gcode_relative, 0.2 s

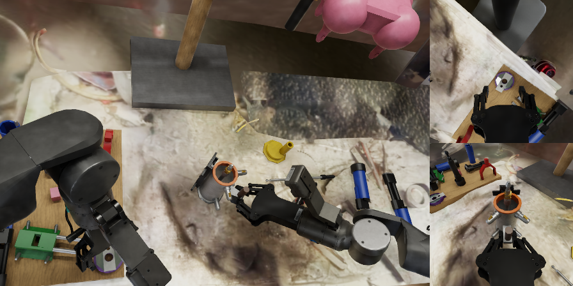R 359 -70 59, 53 69 -50, 80 -60 1, 18. L 260 182 85, -20 -16 -97, -58 81 -1, 65. Camera 154 193 707, 43 -30 -85, -11 -95 28

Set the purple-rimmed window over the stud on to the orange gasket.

T1 G91 G1 X0.0 Y0.0 Z0.0 A0.0 B0.0 C0.0 S0.0
T2 G91 G1 X0.3 Y0.5 Z-3.5 A0.0 B0.0 C0.0 S65.8
